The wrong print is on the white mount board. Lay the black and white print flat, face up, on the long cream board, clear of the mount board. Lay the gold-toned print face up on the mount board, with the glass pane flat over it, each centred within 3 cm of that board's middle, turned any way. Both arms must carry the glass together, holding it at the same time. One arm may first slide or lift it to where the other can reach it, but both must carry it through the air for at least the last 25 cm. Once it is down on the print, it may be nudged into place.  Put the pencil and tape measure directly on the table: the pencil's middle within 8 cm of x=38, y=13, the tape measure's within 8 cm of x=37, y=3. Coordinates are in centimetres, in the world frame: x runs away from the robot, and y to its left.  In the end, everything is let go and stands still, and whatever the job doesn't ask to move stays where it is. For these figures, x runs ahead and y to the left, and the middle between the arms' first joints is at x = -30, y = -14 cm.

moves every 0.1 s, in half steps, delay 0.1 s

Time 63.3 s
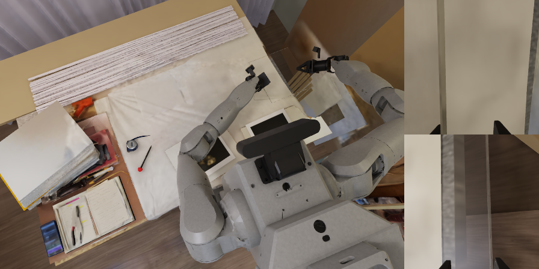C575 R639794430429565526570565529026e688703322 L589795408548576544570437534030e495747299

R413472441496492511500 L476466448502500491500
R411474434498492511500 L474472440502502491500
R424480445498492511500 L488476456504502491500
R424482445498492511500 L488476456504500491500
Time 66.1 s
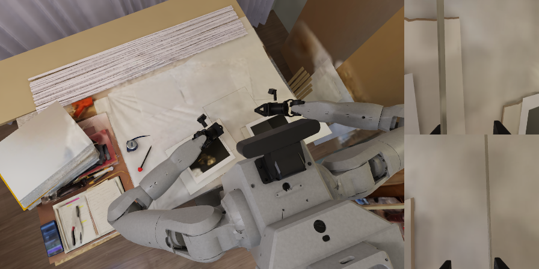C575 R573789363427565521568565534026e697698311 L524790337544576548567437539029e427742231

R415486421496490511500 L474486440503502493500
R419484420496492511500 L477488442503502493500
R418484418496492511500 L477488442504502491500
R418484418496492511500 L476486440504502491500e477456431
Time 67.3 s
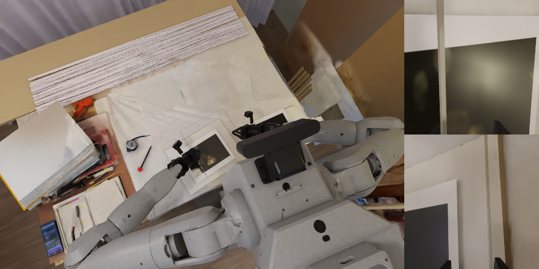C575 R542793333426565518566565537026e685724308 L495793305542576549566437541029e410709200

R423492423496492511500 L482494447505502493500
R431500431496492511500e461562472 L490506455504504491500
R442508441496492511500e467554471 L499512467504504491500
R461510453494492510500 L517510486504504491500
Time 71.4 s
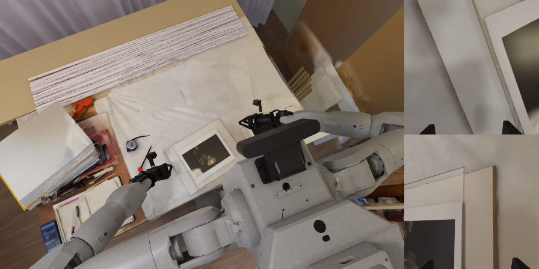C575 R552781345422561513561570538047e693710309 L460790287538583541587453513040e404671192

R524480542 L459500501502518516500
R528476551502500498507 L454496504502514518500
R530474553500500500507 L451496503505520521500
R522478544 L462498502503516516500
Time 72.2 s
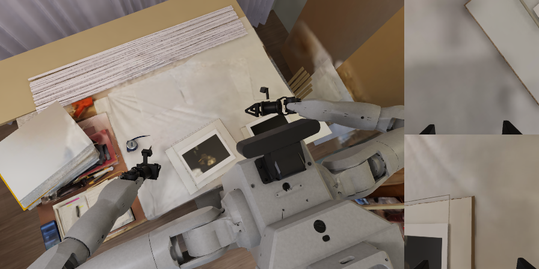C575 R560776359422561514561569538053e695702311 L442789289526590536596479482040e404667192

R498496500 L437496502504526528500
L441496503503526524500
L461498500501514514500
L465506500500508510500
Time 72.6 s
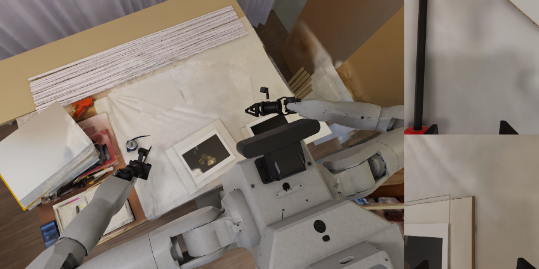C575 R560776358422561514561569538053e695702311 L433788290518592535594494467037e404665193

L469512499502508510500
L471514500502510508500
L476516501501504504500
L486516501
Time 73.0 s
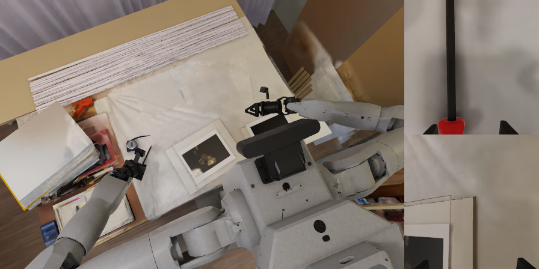C575 R560775359422561514561570538053e695702311 L426790290514593535593500462037e404665193

L492514500
L491514498
L490514500
L490514500
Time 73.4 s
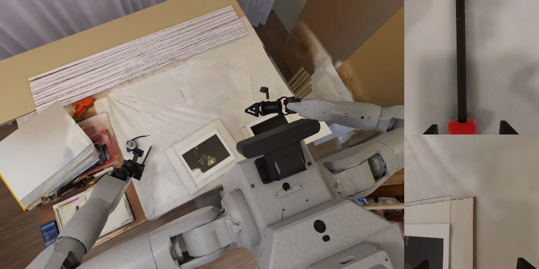C575 R560775359422561514561570538053e695702311 L424792290514593535593500462037e403667193

L494512499
L498508498
L500504498
hold
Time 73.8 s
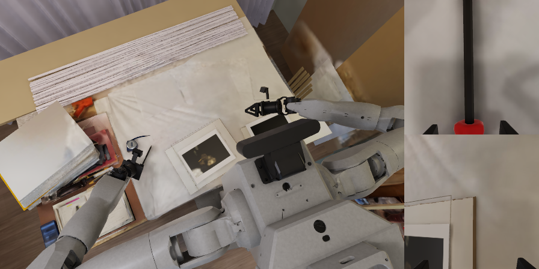C575 R560775359422561514561570538053e695702311 L423794290514593535593500462037e403669193

hold
L506520509
L511538520500498500500
L515546523500498500495
L517542521500498498495
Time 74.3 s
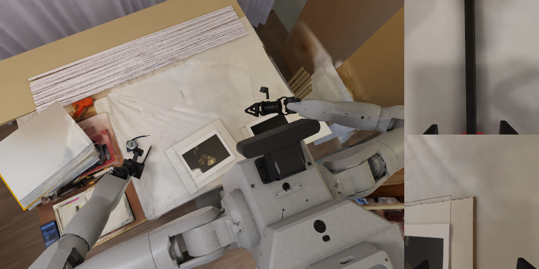C575 R560775359422561514561570538053e695702311 L424798292514593535593500462036e403674194

L510538516500498500492
L503536516500498502495
L500522510500500502470
L503508503500500500473
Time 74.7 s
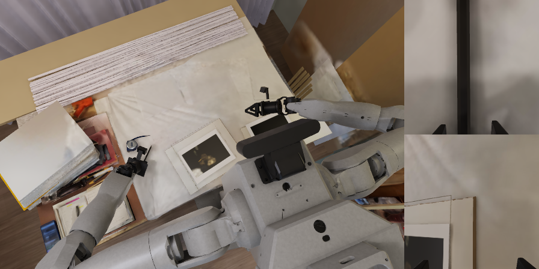C575 R560775359422561514561570538053e695702311 L426805295514593535593500463020e404683195

L500500500500500500487
L496498499500500500495
L496498499500500500494
L494498499498500500494
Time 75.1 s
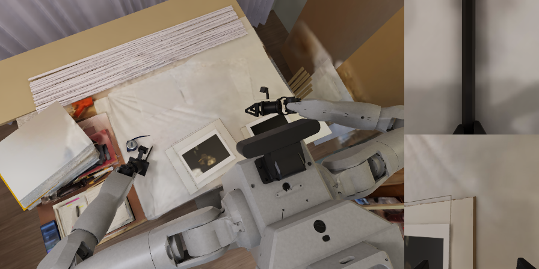C575 R560775359422561514561570538053e695702311 L426806296514592535593500463006e404685195

L496472499
L495444497
L494424499
L491420504
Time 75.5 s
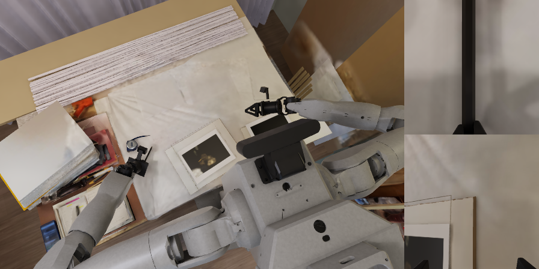C575 R560775359422561514561570538053e695702311 L426801295515593534593499463006e404681195

L492452502
L496482499
hold
hold
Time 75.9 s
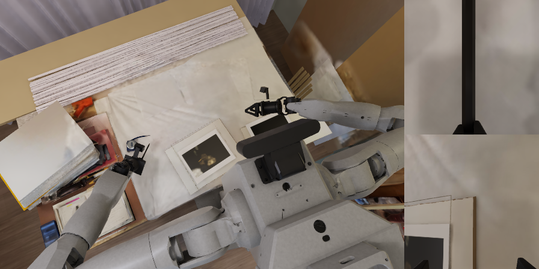C575 R560775359422561514561570538053e695702311 L425792296513593535593501462006e403673194

hold
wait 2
L500500529500496500494
L501500559500490502494
L504498583504490499494
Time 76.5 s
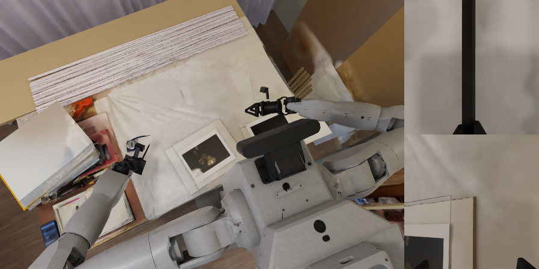C575 R560775359422561514561570538053e695702311 L425793297513594533593500464006e403676195

L507496589504490499494
L504500581502490500494
L504500583502488500494
L504498583502488500494
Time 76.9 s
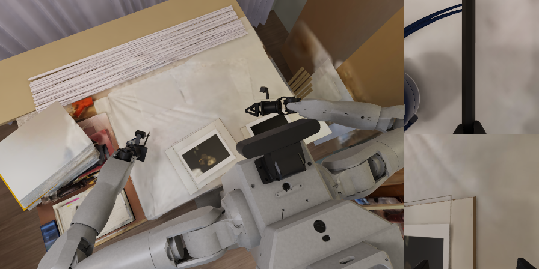C575 R560775359422561514561570538053e695702311 L426793313510593535596500471006e404690200

L503496585504490499494
L505496585504490499494
L502498584502490500494
L505498585502490500494
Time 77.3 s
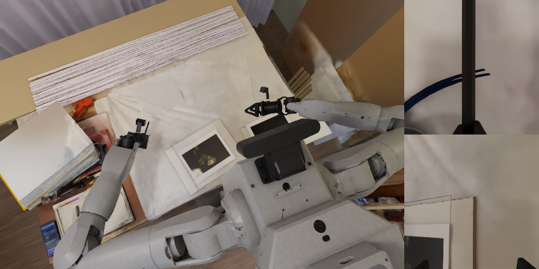C575 R560775359422561514561570538053e695702311 L426793328508593535598500479006e406704208

L505494587502488500494
L505494585504488499494
L505496585504490499494e511534567
L502498582502490500494e508524572
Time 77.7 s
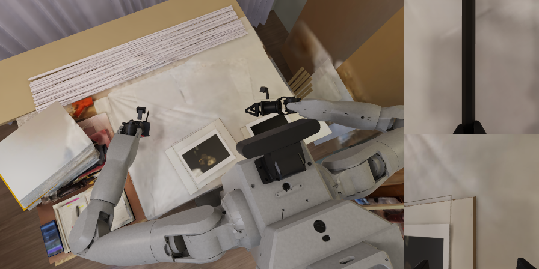C575 R560775359422561514561570538053e695702311 L427793343505593537599500486006e410716219

L497492589500488502494e504514581
L491484598503488503494
L500480600504488501494
L503492596504490501494
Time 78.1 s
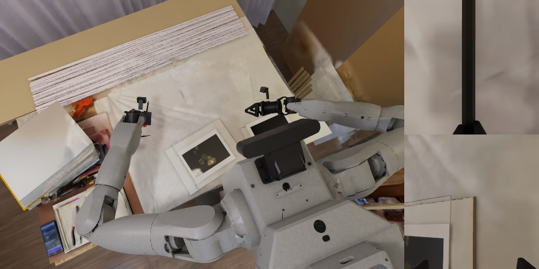C575 R560775359422561514561570538053e695702311 L427794357502593536600500494006e411720232

L502504584502490500494
L499506560502494502494e509498557
L502520536502496500494
L494524526
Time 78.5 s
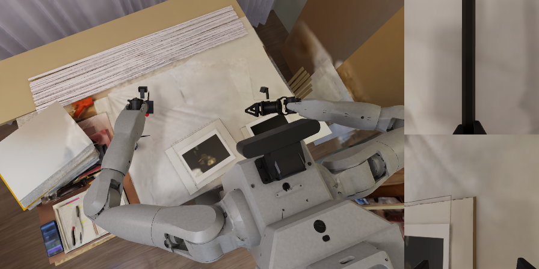C575 R560775359422561514561570538053e695702311 L428796370500593537600500499006e414722245

L487524525
L498526517e495484526
L504524509e491476525
L494510512
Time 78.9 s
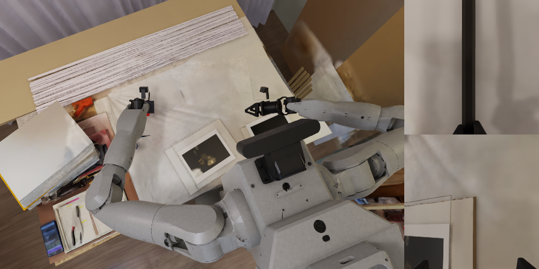C575 R560775359422561514561570538053e695702311 L428803372500593536600500500006e415722249

L486494520
L487502513
L495512503e495484513
L501516504e493480516
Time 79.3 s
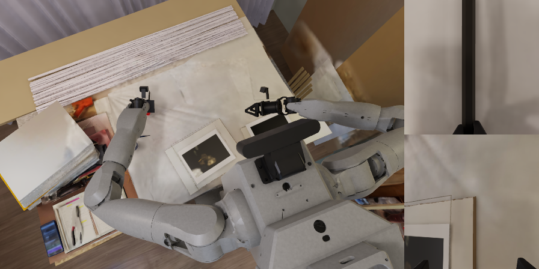C575 R560775359422561514561570538053e695702311 L427804374500593537600500501006e414720251

L495506505
L489498507502498502521
L494500501500498500521
L498500500500500500517
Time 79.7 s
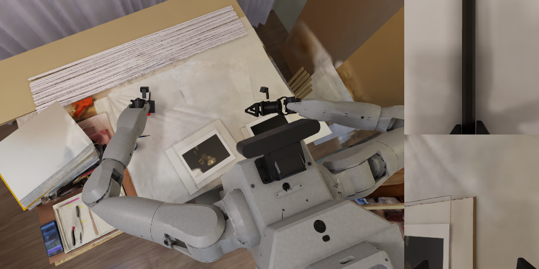C575 R560775359422561514561570538053e695702311 L427805375499593538600500500016e413718253

hold
hold
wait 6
L500464500
L500428500
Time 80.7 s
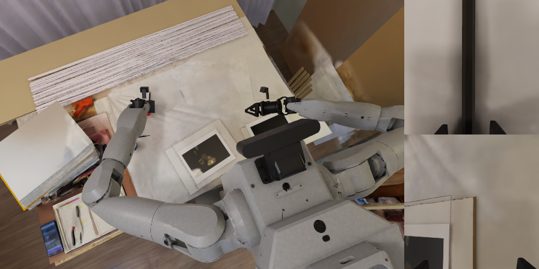C575 R560775359422561514561570538053e695702311 L427805374500593537600500501025e413717253

L496412491
L481410488
L474442457500500502514e464444459
L473468434500502502514e463442445
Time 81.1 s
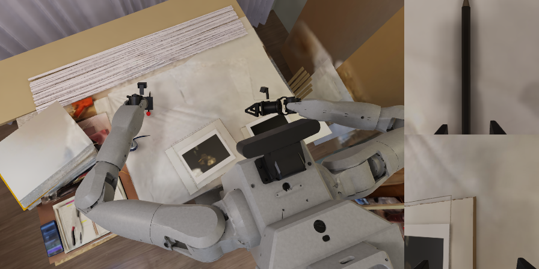C575 R560775359422561514561570538053e695702311 L427791373501592538600499500028e409712249

L472480441498500502508
L468478448502500502513
L476488438502502502513
L482492428500502500507
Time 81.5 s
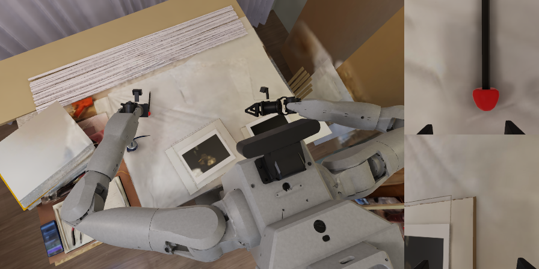C575 R560775359422561514561570538053e695702311 L423787361500593538600500499046e404704239

L470496419498500500513e481456434
L472498420498502500513e484454436
L467490425500502502508
L468476439505502503513
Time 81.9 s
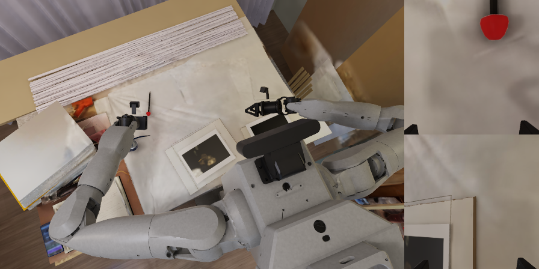C575 R560775359422561514561570538053e695702311 L420789345502593536600499497061e402697227

L472484430502502502512
L473492426500502502507
L474498420498500500513
L474498420498500500512
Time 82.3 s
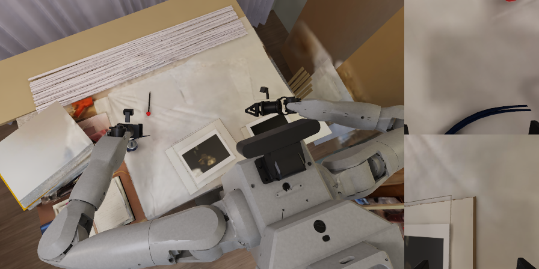C575 R560775359422561514561570538053e695702311 L415785334502592538600500495075e401690215

L476496428500502500507
L478504439500502502506
L483510451500500502506
L491512459
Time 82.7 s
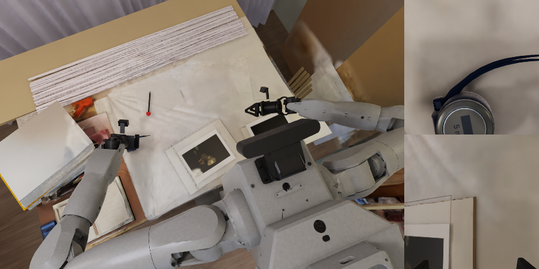C575 R560775359422561514561570538053e695702311 L410785320501592538600501495088e401684204

L497508470
L495508479
L494510483
L495512485
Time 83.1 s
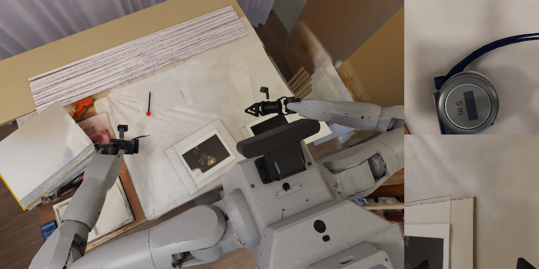C575 R560775359422561514561570538053e695702311 L410787316502592538600500494088e402682202

L497514484
L497512484
L495512485
L495510487
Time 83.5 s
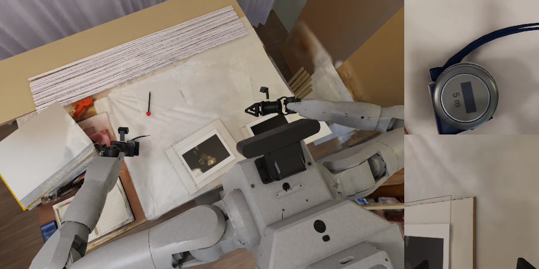C575 R560775359422561514561570538053e695702311 L410789314502592538600500494088e402682201

L494506493
L497502495
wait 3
L499518504500494500500
L501534512498490500500
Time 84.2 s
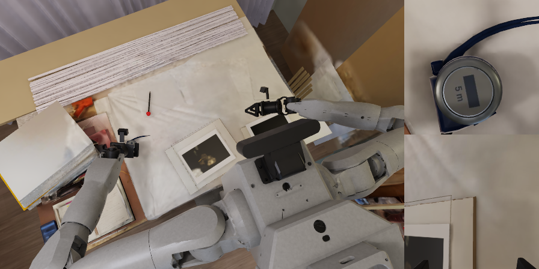C575 R560775359422561514561570538053e695702311 L409790313502592539600500495088e402683201

L503542516498490500500
L515540521500494498500
L510536518
L505534515
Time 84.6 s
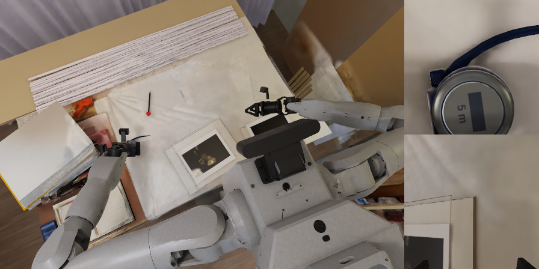C575 R560775359422561514561570538053e695702311 L409797316500593538600500500088e402686205

L499532515500500500494
L501530514500500500494
L504520509500500500460
L505508505500500500460
